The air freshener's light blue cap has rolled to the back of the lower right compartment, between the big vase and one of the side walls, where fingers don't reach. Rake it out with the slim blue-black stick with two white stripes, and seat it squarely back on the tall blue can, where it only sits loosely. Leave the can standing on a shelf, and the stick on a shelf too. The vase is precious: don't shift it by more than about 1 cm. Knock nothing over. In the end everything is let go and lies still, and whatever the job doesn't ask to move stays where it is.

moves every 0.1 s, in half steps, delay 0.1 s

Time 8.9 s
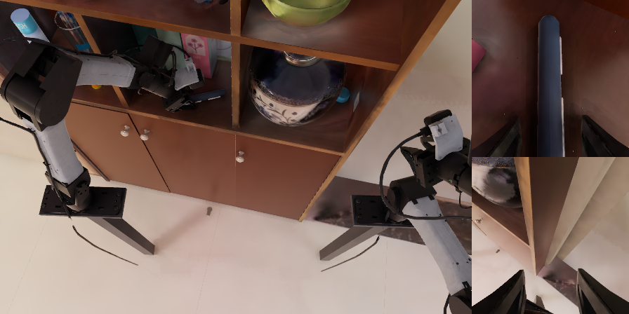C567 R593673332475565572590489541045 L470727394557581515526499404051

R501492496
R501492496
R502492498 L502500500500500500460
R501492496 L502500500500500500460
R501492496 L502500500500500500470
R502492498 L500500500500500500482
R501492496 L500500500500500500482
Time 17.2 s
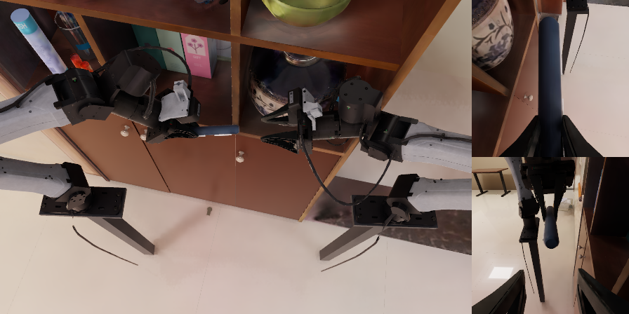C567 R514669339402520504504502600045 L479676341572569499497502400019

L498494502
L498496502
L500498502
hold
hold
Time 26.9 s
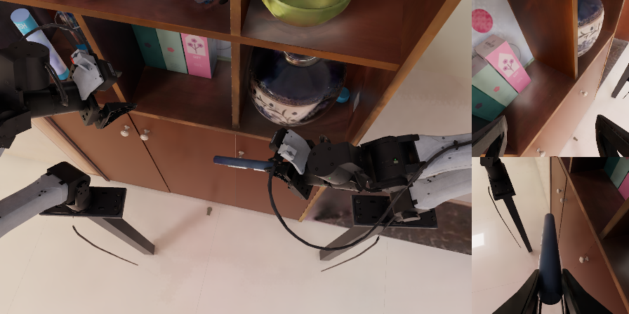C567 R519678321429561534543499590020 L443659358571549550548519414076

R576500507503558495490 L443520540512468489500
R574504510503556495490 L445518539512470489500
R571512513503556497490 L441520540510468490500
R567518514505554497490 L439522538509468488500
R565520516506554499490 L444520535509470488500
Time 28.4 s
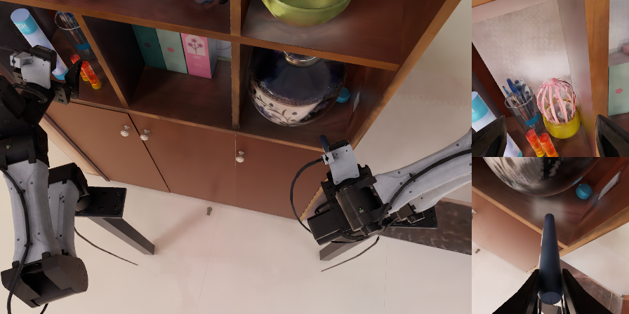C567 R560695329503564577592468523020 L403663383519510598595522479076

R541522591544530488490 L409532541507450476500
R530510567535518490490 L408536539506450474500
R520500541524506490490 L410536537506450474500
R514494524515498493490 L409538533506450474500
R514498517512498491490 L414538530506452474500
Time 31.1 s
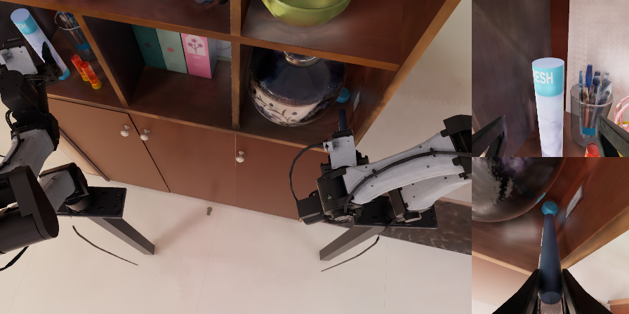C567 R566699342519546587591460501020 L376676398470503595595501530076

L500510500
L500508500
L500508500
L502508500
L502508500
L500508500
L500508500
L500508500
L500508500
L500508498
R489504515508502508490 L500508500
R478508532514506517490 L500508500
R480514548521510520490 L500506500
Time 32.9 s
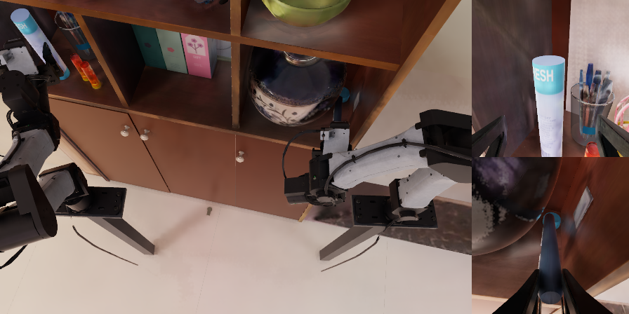C567 R564705354525536590595475484020 L376676399470504595595500530076

R501502531515510513490 L500504500
R503504530514510509490 L500504500
R503504524512508509490 L500504498
R504502520512508508490 L500504498
R506502517510506506490 L500504498
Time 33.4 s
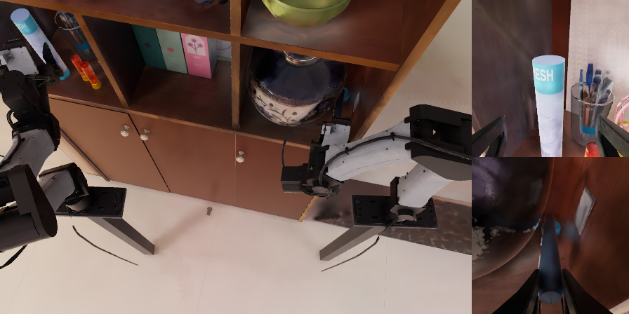C567 R564707359528531591596483476020 L376677399470504595595500530076

R506504517508508506490 L500504498
R506502517508508506490 L500504500
R505502515507506505490
R502500510506504507490
R499498506505502505490
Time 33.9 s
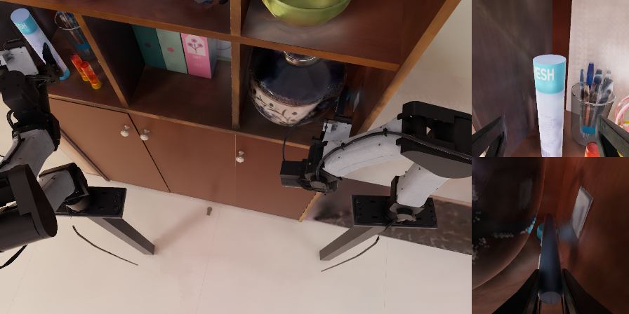C567 R566708362532528590595485471020 L375677398469504595595500531076

R499498504
R497498503
R497498503
R497498503
R497496503503500505490
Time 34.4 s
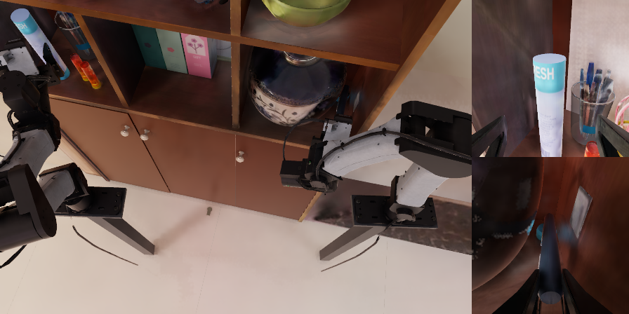C567 R566708362532528590594485471020 L376677398469504595595500531076

R497496503
R497496503
R497496503
R497496503
R497496503
R497496503
R494504510502506516490
R493514516500512527490
R496518509495512524490
R500522498487508515490
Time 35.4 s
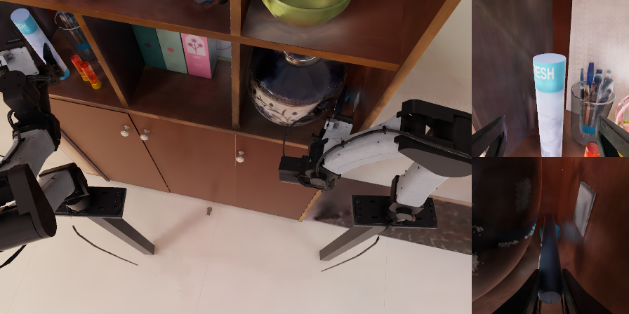C567 R565709364533529590594494467020 L376677398469504595595500531076

R500522492486506509490
R504520491485506507490
R503516479484500502490
R503516467481496496490
R503516450477490491490
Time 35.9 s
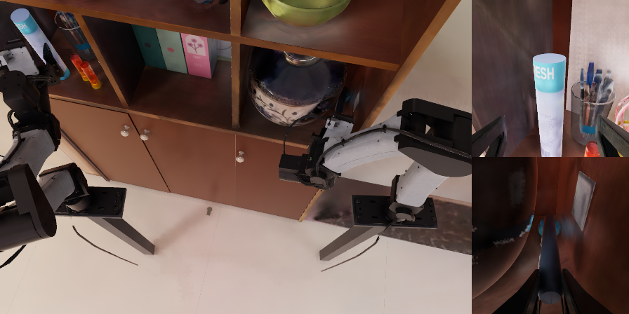C567 R566711363534532589594493466020 L376677398469504595595500531076

R496514439477486489490
R494512436479484490490
R494512436479484490490
R494512436479484490490
R496512437480482486490
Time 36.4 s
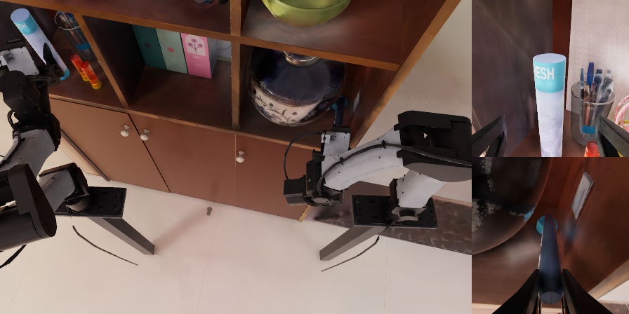C567 R565710353526534590595475482020 L376677398469504595595500531076

R496510437480482486490
R498510439482482486490
R498510439482482486490
R498510439485482487490
R499510441485482489490
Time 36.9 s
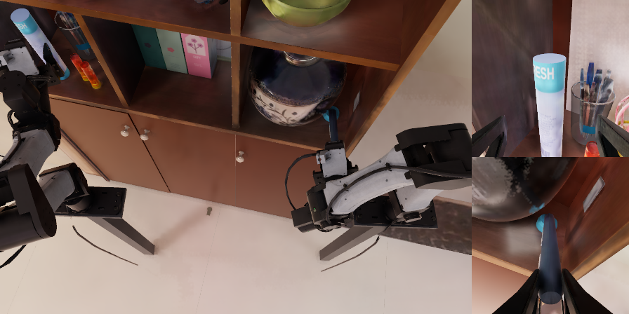C567 R563709343513536592592461502020 L376677398469504595595500531076

R499510441485482489490
R501510442488482491490
R501510442488480491490
R501510442488480492490
R502510444488482494490
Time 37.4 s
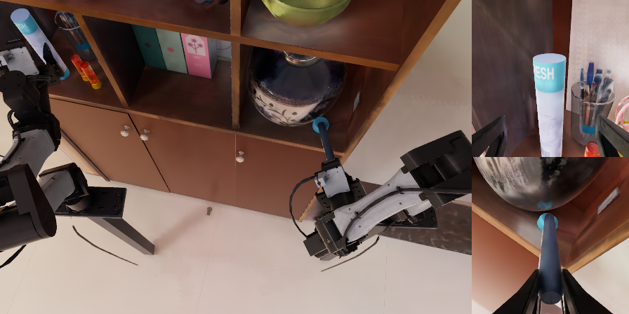C567 R560708333497537593586453521019 L376677398469504595595500531076

R506510454488486494490
R508510461489490496490
R511506477493498495490
R516502488494502493490
R520488499502504489490
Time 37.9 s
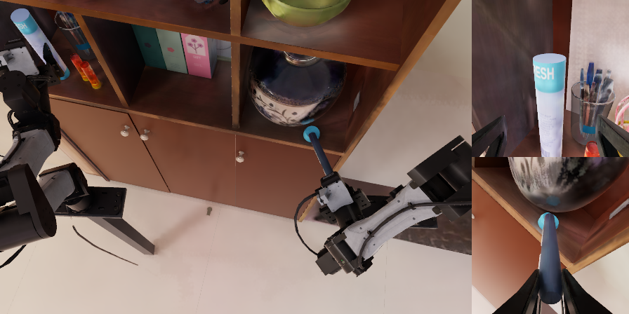C567 R559708326486537592581451532019 L376677398469504595595500531076

R522476505509502484490
R510464500508494488490
R498458490505488495490
R474458483500482508490
R457462481494480518490
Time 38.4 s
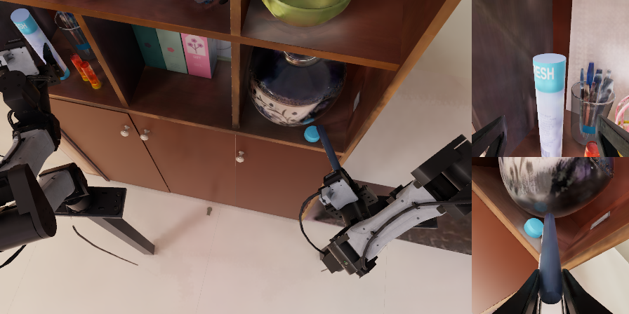C567 R561702328487532594574440530020 L376677398469504595595500531076

R448466479493480522490
R459474483494486518490
R450468489492490527490
R437460494486492538490
R447462494489494531490
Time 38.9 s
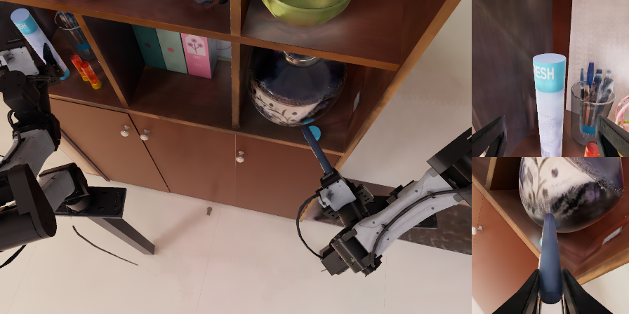C567 R554699326475533591578451539020 L376677398469504595595500531076

R468468495495496515490
R483482496499496506490
R487486495497498507490
R488488494495500507490
R490488494494500508490
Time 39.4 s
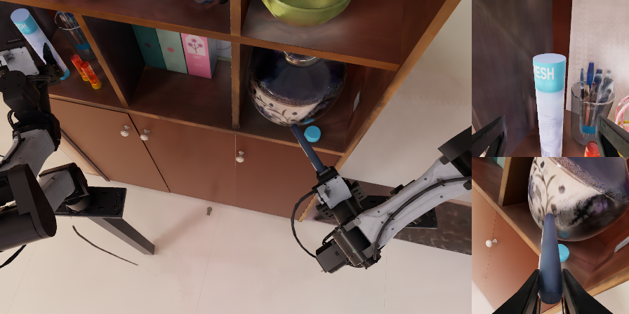C567 R550696326470532590580456542020 L376677398469504595595500531076

R490488494494500508490
R490488494494500510490
R490490494494502510490
R490490494494502510490
R490490494494502510490
R490490494494502510490
R490490494494502510490
R490490494494502510490
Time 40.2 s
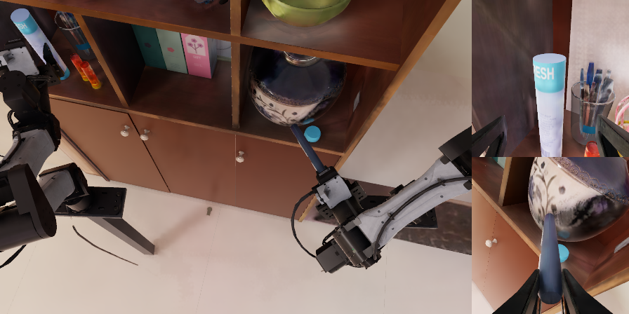C567 R550696326470532590579456542020 L376677398469504595595500531076

R491490496494502508490
R495494497495500505490
R498496498
hold
hold
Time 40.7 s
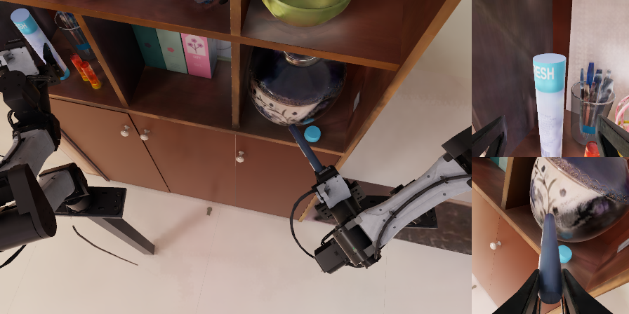C567 R549695326469533589581460543020 L376677398469504595595500531076

hold
R470504495495496505490
R440508489490494509490
R424506489491490506490
R445500494499490494490
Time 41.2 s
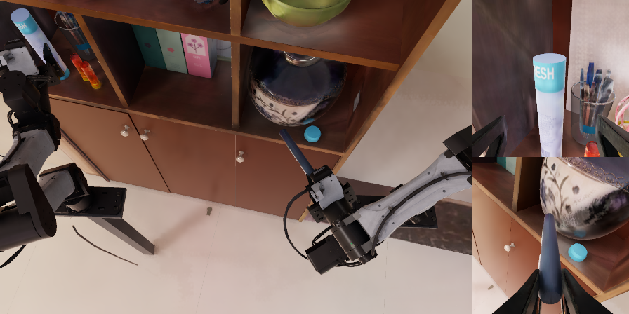C567 R542697324466537586584472546020 L376677398469504595595500531076

R447496502502492491490
R433494505498494498490
R433494505496494501490
R434500507499494496490
R428506506497494497490
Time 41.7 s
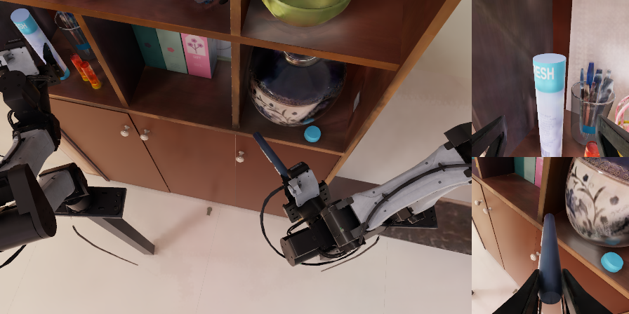C567 R528696324460538583586484549020 L376677398469504595595500531076

R431510505497494495490
R433516511498492492490
R428518516499492496490
R440520516501492494490
R442522523502492491490
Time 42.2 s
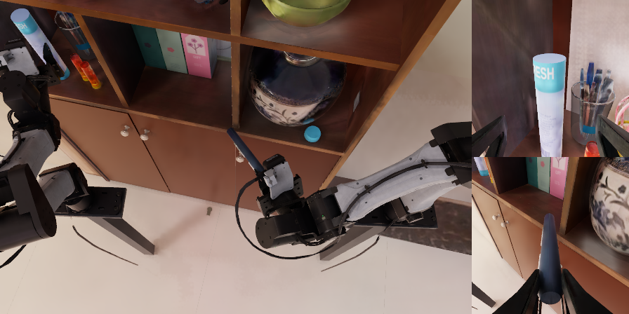C567 R513695327456537581587495550020 L376677398469504595595500531076

R435524531503492495490
R448524526503492493490
R452530531506492488490
R446530541507492494490
R455532537506492492490
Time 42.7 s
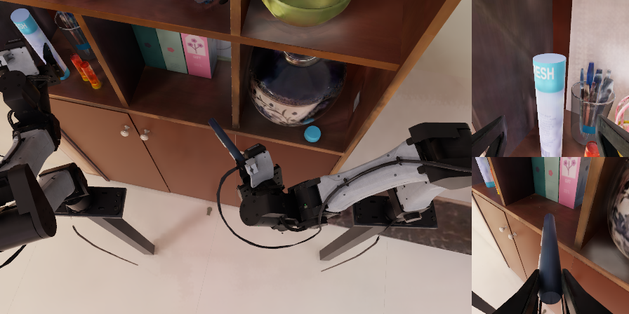C567 R501695335453532582587502550020 L376677398469504595595500531076

R463540543509492486490
R462542550510492490490
R469546544509492488490
R469554546511492483490
R462556550509490486490
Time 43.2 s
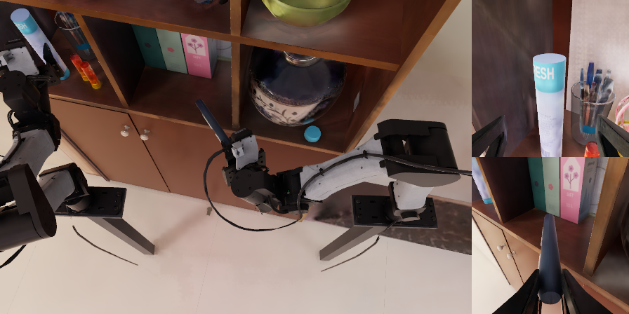C567 R494697346452525584588504548020 L376677398469504595595500531076

R467554542507490484490
R461552546507490486490
R451542548507490494490
R456542541506492492490
R456546543506490492490
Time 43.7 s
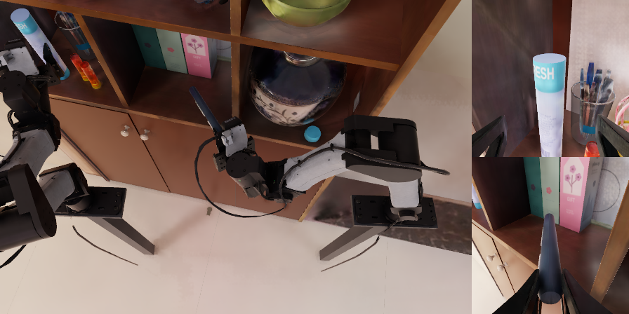C567 R488703359454520586588501547020 L376677398469504595595500531076

R449540545507488496490
R443544556507490496490
R446554559507492494490
R454550543505490495490
R459552536503490493490
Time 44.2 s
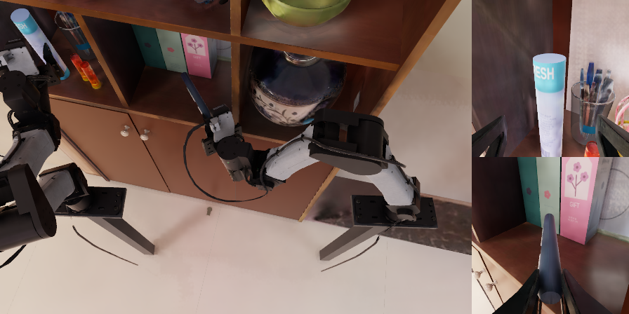C567 R481708371455514588589501545020 L376677398469504595595500531076

R462548531501490496490
R468542520499490496490
R476542510497490495490
R476542503497490495490
R476546503497490495490
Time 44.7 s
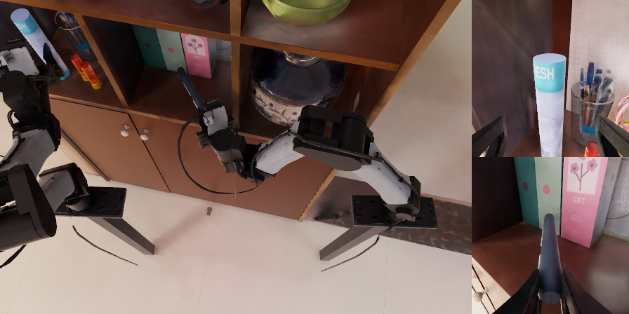C567 R477712378455513589589500545020 L376677398469504595595500531076

R480554504496490493490
R484548502496490493490
R484544502495490495490
R482538500495492497490
R482540500495492495490
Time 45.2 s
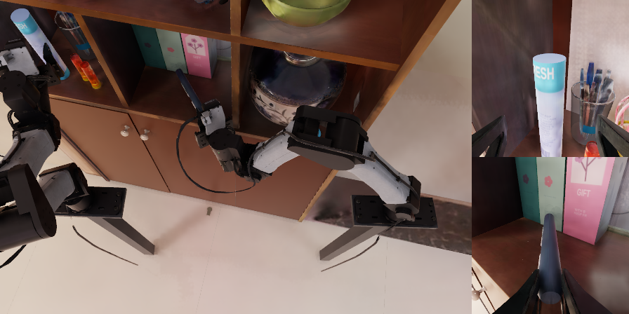C567 R476715380455514588589499546020 L376677398469504595595500531076

R486546501495492495490
R486550503495492495490
R486548503495492495490
R487542499495492495490
R487534495495492497490
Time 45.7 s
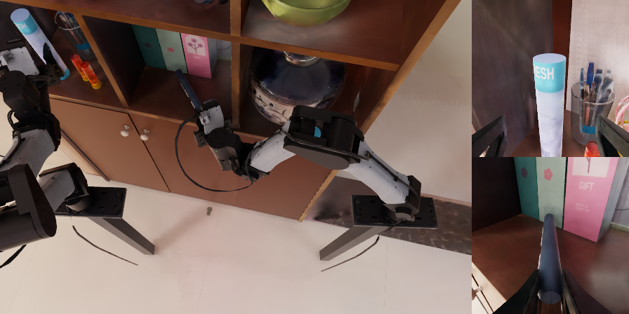C567 R475718381455515588589499545020 L376677398469504595595500531076

R486530493495492497490
R488532492495492497490
R490534494495492497490
R490534492495492497490
R490534492495492497490
R490534494495492497490
R490534492497492495490
R490534492497492495490
R490534492497492495490
R490534492497492495490
R490534494497492495490
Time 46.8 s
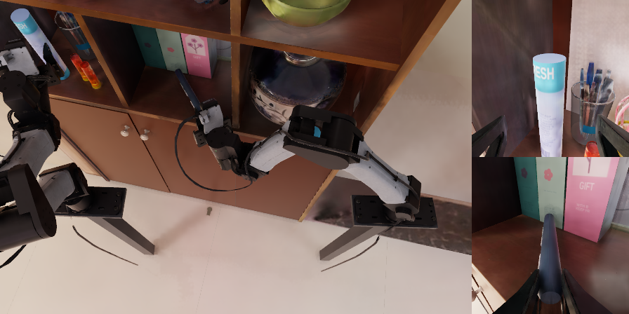C567 R475719382455515588589499545020 L376677398469504595595500531076

R490528494497492497490
R493514495498494498490
R493508497
R495508497
R495508497
R495508497
R495508497
R495508497
R495508497
R495508497
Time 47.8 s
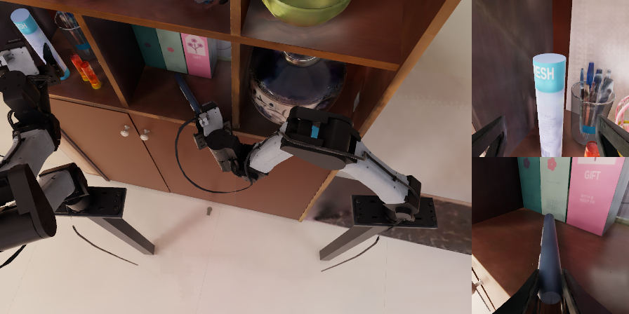C567 R474722381454516587588498547020 L376677398469504595595500531076

R498508498
R500508498
R500506498
R500506498
R500504498498498500540
R500500498498498500540
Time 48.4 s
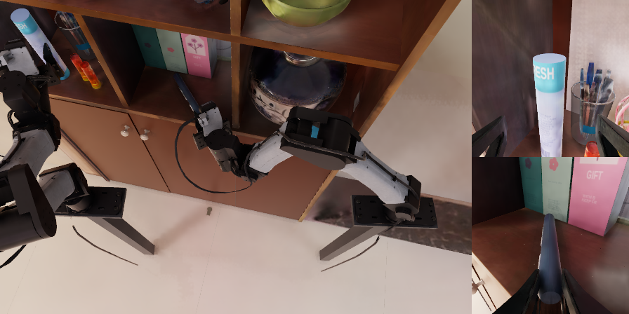C567 R474722381453516587588498548025 L376677398469504595595500531076

R500500498498498500537
R502500500500500500510
R505500503
R509500504500504500500
R514494489500506500500
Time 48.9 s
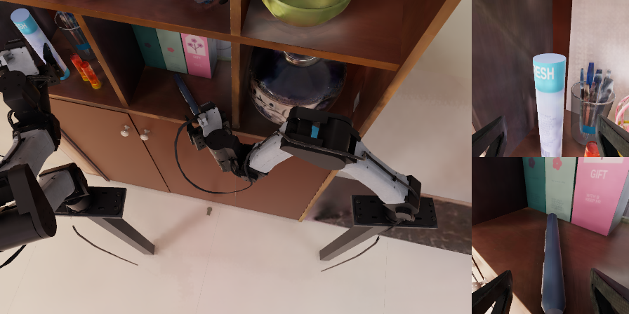C567 R473722381452517586587499549067 L376677398469504595595500531076

R519488473500508500500
R527484449498510498500
R534478425496510499500
R543462410495510503500
R553450416495510507500
R563448426495512507500
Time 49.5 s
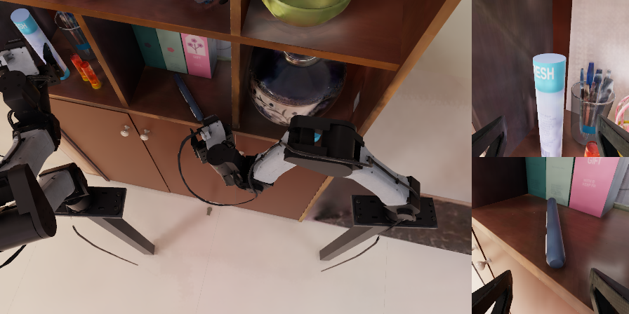C567 R478724370455522587588496547067 L376677398469504595595500531076

R573454432495514507500
R577458433495514507500
R580460437497512507500
R587460448497512507500
R593464456497512507500
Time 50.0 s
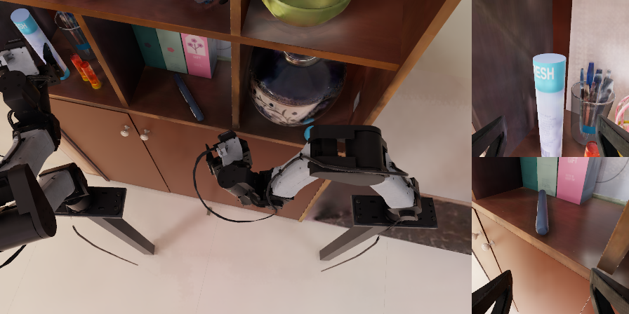C567 R490720357459526587590495544067 L376677398469504595595500531076

R596464462497514507500
R598468470498514509500
R599468475498512509500
R602472479500512508500
R603474483499512506500
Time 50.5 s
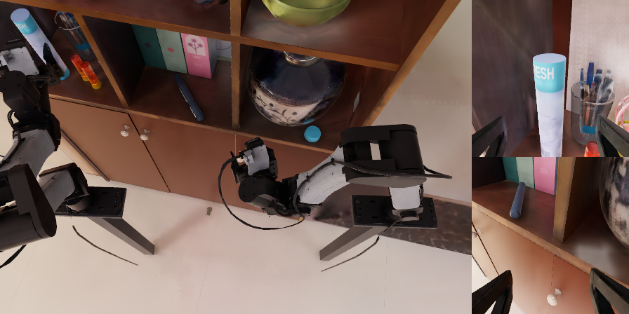C567 R507718350463530588592495540067 L376677398469504595595500531076

R604478487501512506500
R603478491500512508500
R603478493500510510500
R603478493501510512500
R593480493503508512500
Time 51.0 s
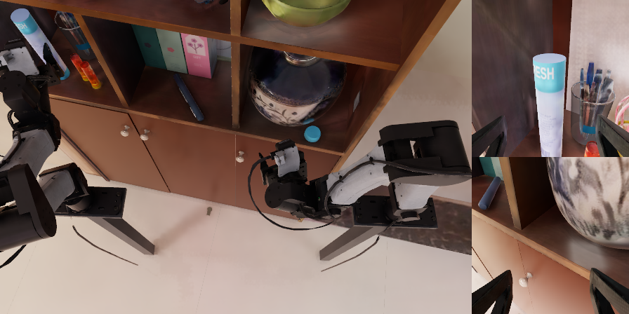C567 R526716348468533589593495536067 L376677398469504595595500531076

R582488502504510509500
R572492510504510507500
R564496512505510505500
R558496513505510503500
R552496513505510503500
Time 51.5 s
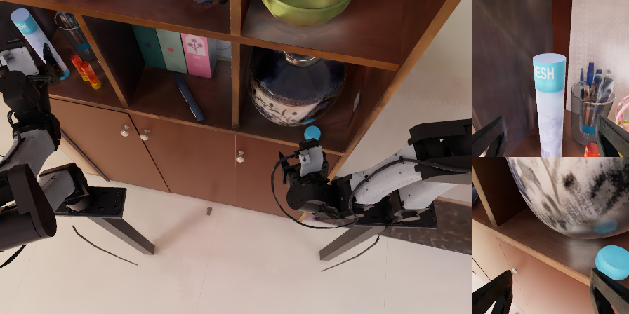C567 R538716348469533589594499533067 L376677398469504595595500531076

R544492513505510505500
R538496514505510503500
R537498516506510501500
R535500519506510501500
R535502519505510497500
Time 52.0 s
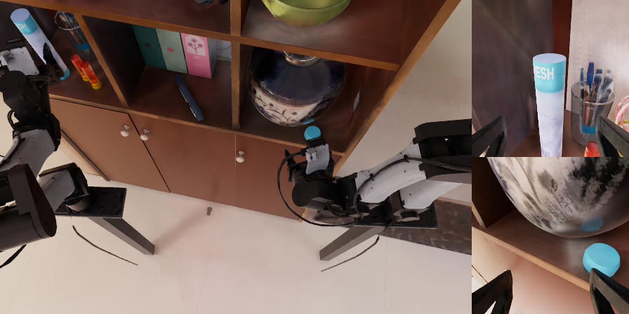C567 R541716350471532590595501530067 L376677398469504595595500531076

R537506518506510492500
R534508513506508490500
R530508507504506491500
R528504506505504493500
R528502506505504493500
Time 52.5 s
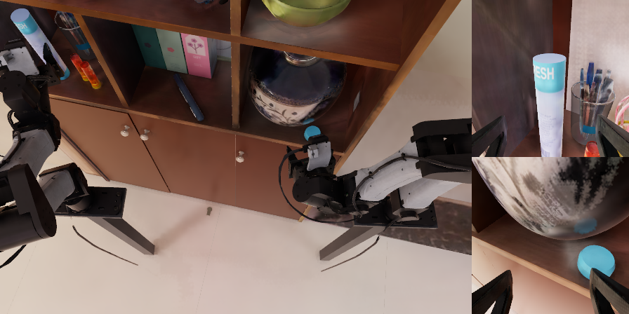C567 R543716352474532591596502527067 L376677398469504595595500531076

R526502504505504493500
R525502502505504495500
R525502502505504495500
R525502502505504495500
R525502502505504495500
R525502502505504495500
R525502502505504495500
R525502502505504495500
R519500504505504495500
R513496503
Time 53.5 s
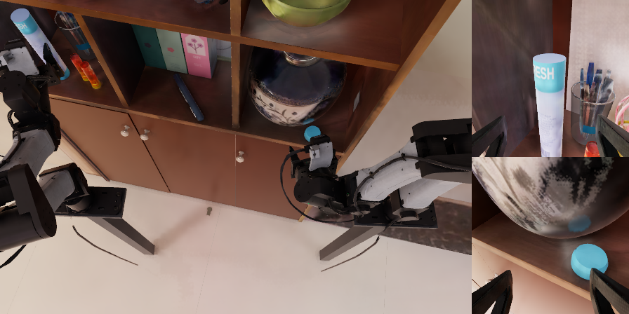C567 R545717352476532592597499526067 L376677398469504595595500531076

R507496503
R506498501
R506498501
R504498501
R504498501
R504498501
R504498501
R504498501
R504498501
R504498501
hold
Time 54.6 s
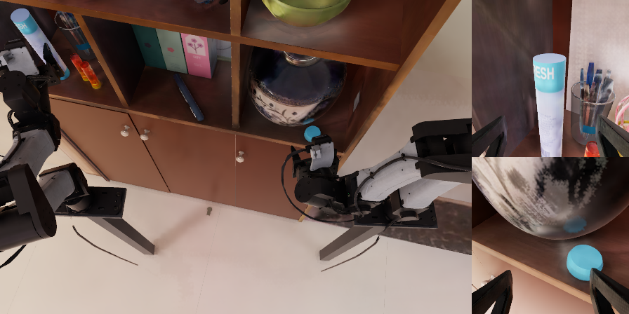C567 R546717352477531592597498525067 L376677398469504595595500531076

hold
hold
hold
R500498516501502506500 L492494520507500503500
R499498531500506510500 L487490542513500505500
R512510542500508502500 L482518555502500502500
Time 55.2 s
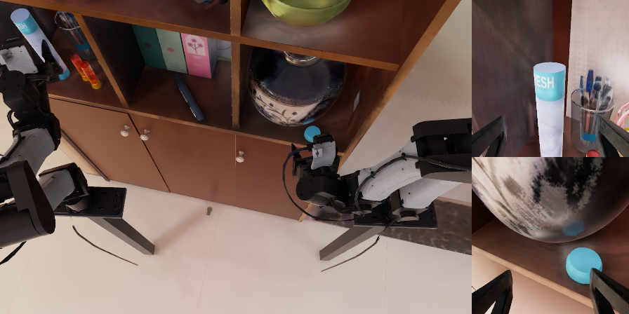C567 R546715354477529593597503523067 L375674400469498595595500531076

R522526544498508490500 L479546562489500498500
R530532540497508486500 L481524560
R529530538497508488500 L480502558500500500500
R521530528496506491500 L481494552
R513534520496502491500 L482488549
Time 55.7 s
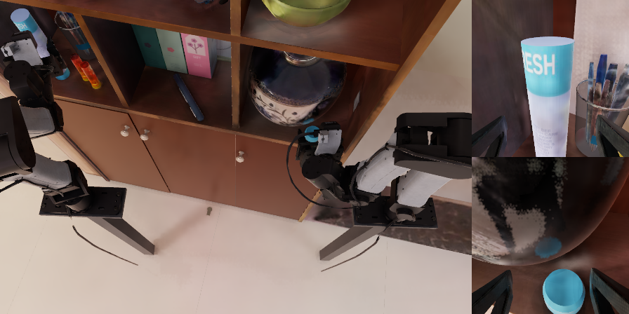C567 R552717364488527596599504511067 L372685411469505595595500531076

R502526510495498495500 L487484534
R499526504495498495500 L489486531
R495524503495496497500 L488486529502500502500
R493524504 L487488532
R493522504 L488488527
